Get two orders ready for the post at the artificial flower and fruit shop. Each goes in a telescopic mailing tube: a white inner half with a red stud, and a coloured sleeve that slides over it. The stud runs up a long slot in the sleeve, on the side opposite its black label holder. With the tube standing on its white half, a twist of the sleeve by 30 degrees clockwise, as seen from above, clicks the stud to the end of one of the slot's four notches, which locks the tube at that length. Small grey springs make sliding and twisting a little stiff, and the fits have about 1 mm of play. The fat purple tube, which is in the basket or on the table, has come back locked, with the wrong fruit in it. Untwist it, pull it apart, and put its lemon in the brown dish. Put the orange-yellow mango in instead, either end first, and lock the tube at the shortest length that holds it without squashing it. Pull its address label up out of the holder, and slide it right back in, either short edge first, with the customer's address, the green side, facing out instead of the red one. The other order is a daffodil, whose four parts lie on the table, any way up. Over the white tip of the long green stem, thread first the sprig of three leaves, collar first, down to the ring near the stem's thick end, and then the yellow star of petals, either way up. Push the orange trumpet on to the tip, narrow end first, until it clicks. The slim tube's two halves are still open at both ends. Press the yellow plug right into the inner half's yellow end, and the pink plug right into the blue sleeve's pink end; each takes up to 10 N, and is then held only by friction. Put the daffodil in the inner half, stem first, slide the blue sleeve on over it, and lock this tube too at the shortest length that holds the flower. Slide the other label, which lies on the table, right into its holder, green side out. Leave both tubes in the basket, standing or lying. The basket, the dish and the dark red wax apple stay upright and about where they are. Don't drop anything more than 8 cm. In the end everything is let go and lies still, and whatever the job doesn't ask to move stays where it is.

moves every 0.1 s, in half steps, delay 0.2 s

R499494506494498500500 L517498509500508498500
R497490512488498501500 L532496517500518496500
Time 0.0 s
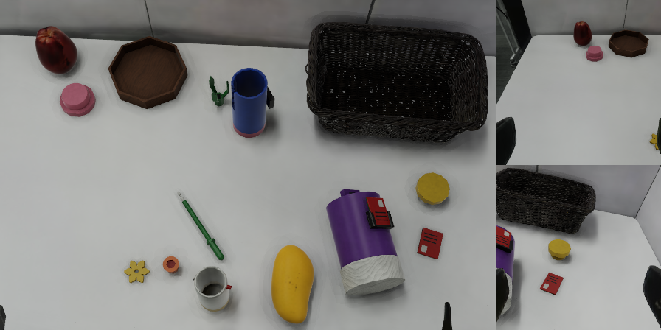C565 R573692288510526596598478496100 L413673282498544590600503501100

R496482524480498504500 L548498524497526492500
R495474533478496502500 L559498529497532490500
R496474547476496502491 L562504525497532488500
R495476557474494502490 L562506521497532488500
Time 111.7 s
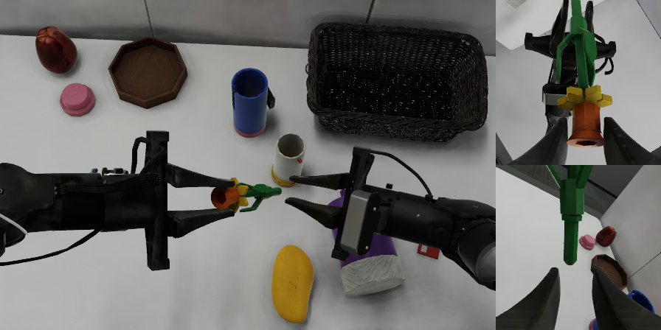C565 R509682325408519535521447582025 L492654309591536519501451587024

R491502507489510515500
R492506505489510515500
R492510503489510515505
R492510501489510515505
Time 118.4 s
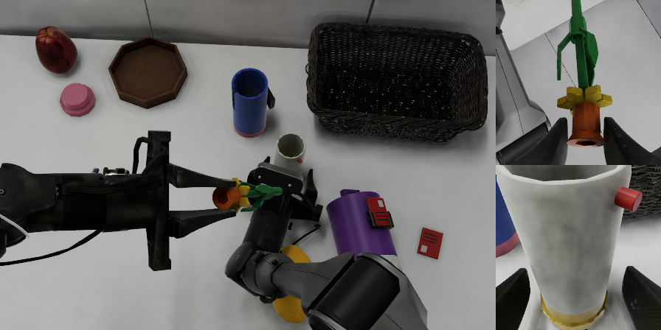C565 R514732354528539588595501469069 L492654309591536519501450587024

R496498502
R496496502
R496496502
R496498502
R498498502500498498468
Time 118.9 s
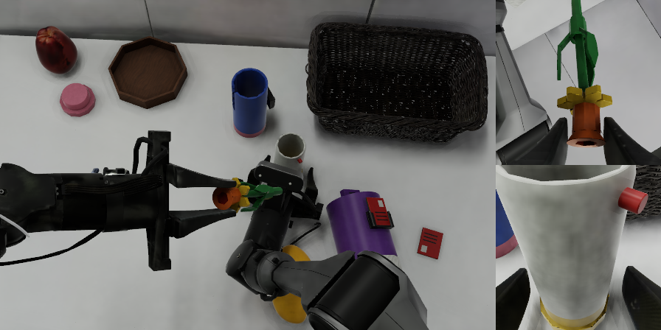C565 R514732354527539588595501470069 L492654309591536519501450587024

R498498500500498500468
R500500500500500500481
R500500500500500500490
R500500500500500500490
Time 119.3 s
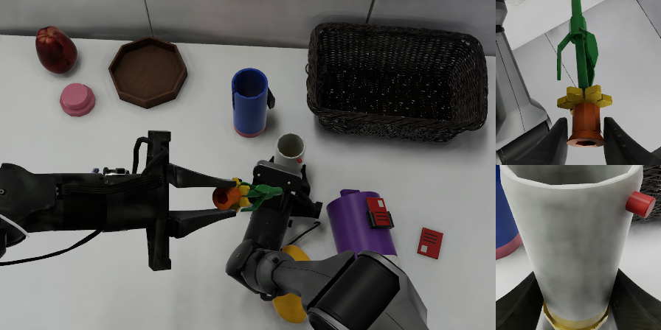C565 R514732355527539588596500471047 L492654309591536519501450587024

R500500498500500500490
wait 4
R502478500
R502456500
R492448497500496500490
R484446495502494500490
R467464491502490500490
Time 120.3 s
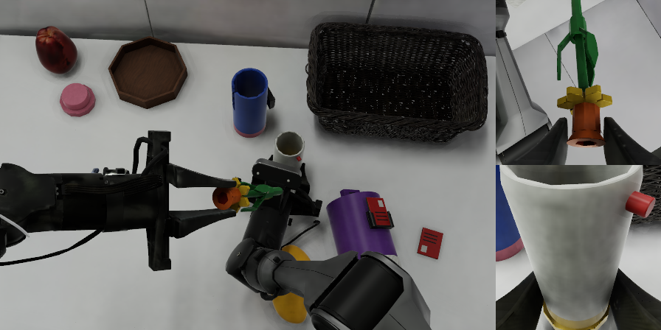C565 R513729355525539588596500472047 L492654309591536519501450587024

R451480486500484500490
R430490480500476500490
R416490479502472502490
R433488486502478502490
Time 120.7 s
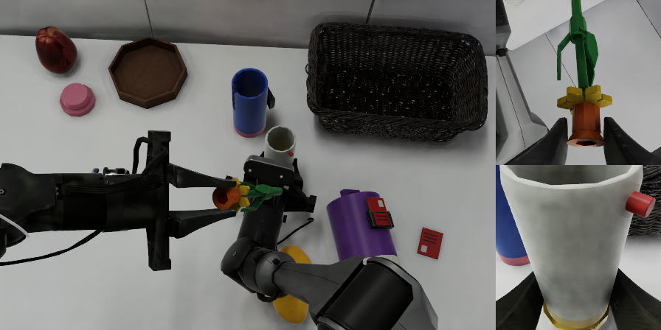C565 R507726353519540590598500479047 L492654309591536519501450587024

R430486484504478502490 L501506512494498504490
R424484480504474502490 L502510524487496507490
R438484483504478500490 L500510524487496507490
R436486481502478502490 L499520540479492514490
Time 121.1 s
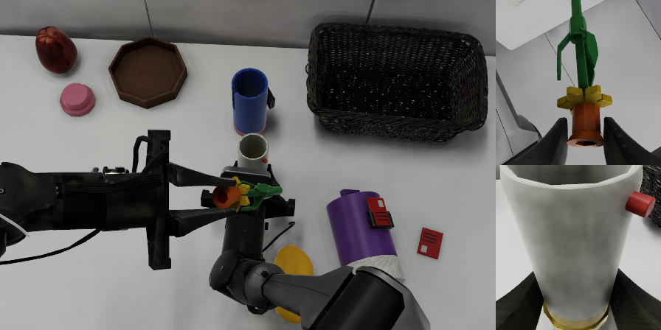C565 R496726350507540591600500493047 L492653310591537520501452588024

R436484479502480502490 L498524554469490519490
R440492481504482502490 L493526567462484523490
R444502483504482500490 L488528571460482523490
R463520491504488500490 L482530570462478525490
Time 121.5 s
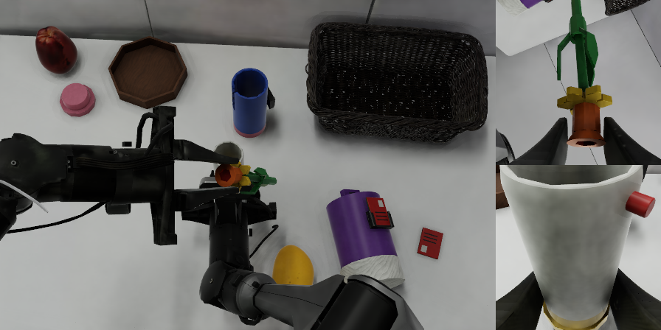C565 R487726346496540591600500504047 L493654318586547520498464593024

R478536498502494502490 L478534568464476525490
R488532501 L475538562466476523490
R492522503 L473542558468476523490
R494504502504500504490 L472546552472476520490
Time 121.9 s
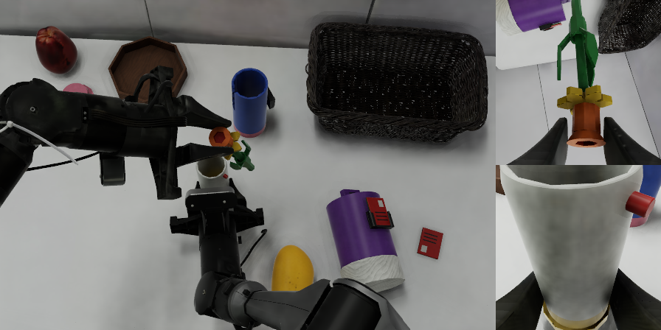C565 R483732345491541591599499510047 L489658330577560521488481598024

R496504500 L474546548476478520490
L483536532483484513490
L484534525487488511490
L486534521487490509490
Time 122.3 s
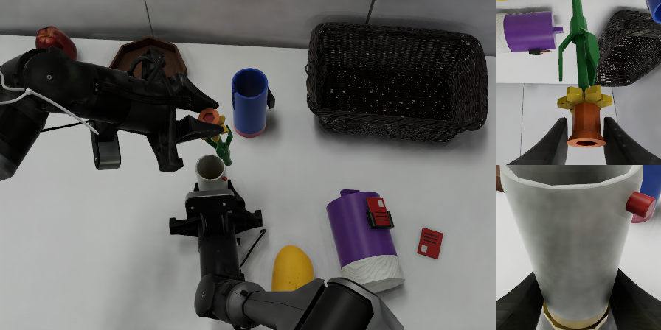C565 R482732345491539591599500510047 L486663338568570521478492597024

L488534523489490509490
L490532519489492509490
L491530515491494507490
L493526511492496505490
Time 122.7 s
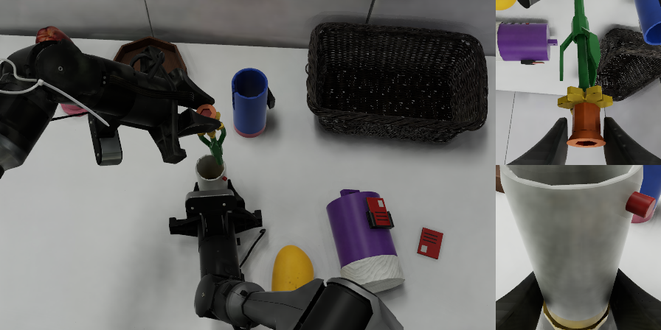C565 R482732345491539592600500510047 L485667341564574521473496596024

L495526508494498504490
L495528508494498504490
L495528508494498504490
L495524508
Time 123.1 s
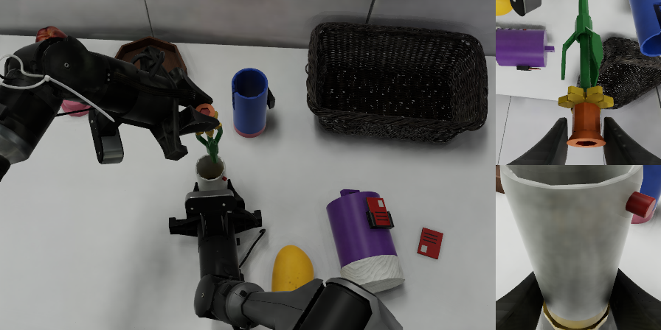C565 R482732345491539592600500510047 L484670342563575520472498596024

L495520506
L496516504
L496514504
L496514504
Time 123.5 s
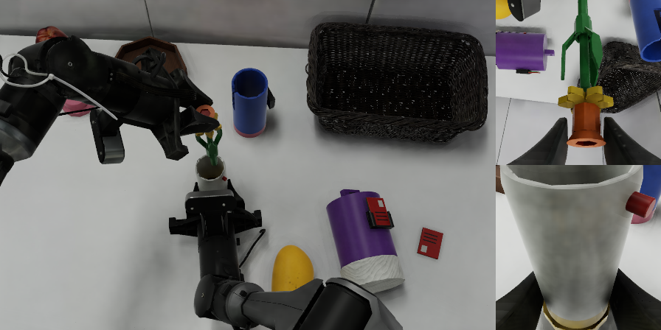C565 R482732345491538592600500510047 L484671343563576519472499596024

L494514504
L496512504
L498510502
L498506500
hold
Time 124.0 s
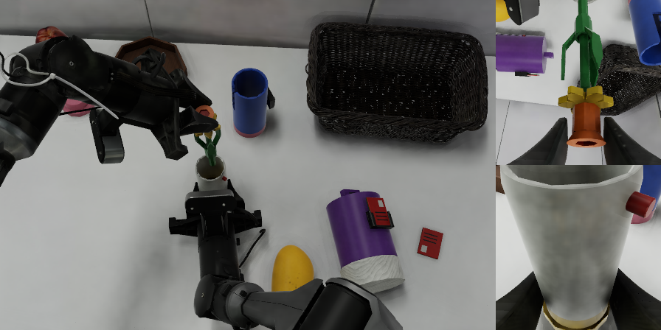C565 R482732345491538592600500510047 L484672343562576519472499596024

hold
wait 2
L500518504500498502490
L499536506500500504490
L499550506
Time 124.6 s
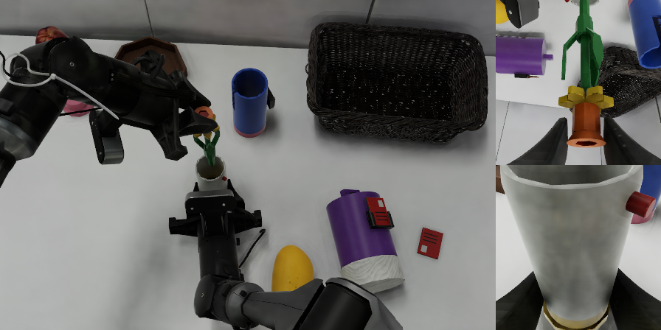C565 R482732345491538592600500510047 L483673343561577519471500596024

L500558504
L500556504
L504552504
L506542501
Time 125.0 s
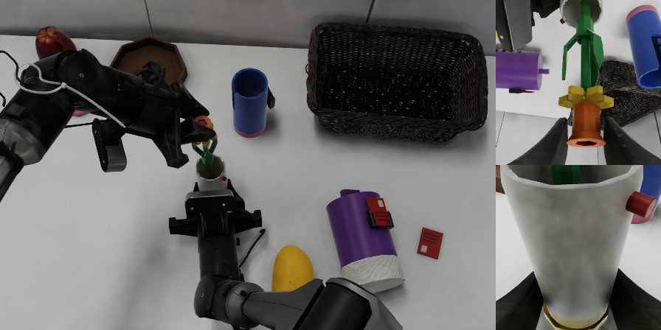C565 R482732345491538592600500510047 L482683344559579519470499595024

L506534501
L504528502
L504528502
L504528500
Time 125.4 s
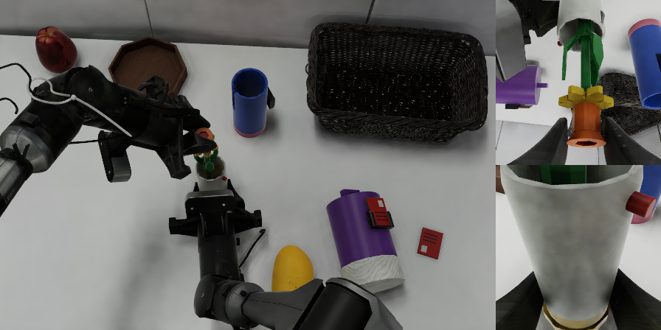C565 R482732345491538592600500510047 L482690344559578519470499596024

L506528500
L506528500
L504526502
L504516502
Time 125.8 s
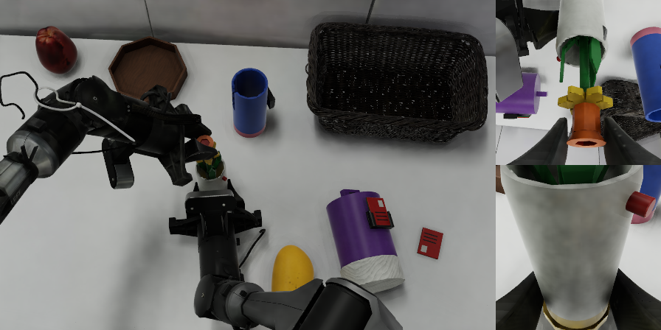C565 R482732345491538592600500510047 L483696344559578519471499596024

L504506502
L504498500
L504498500
R500500500500500500523 L504498498500500498518
